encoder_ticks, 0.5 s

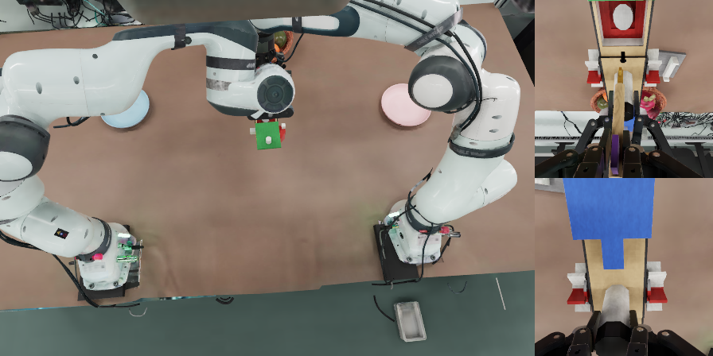R joints 19 30 32 -79 -2 94 49, 421 -45 294, -31 0 -95, 1 -100 -1, 31. L joints -28 17 -48 -101 62 113 82, 387 -50 373, 70 1 -71, -2 100 -1, 13. Camera -203 -15 1121, 34 -2 -94, -8 -100 -1
2268,2385,2407,1149,2026,3117,2609,31,1731,2239,1505,901,2755,3335,2976,13

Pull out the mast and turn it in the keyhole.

2268,2385,2407,1149,2026,3118,2609,0,1743,2224,1502,892,2726,3344,3000,0
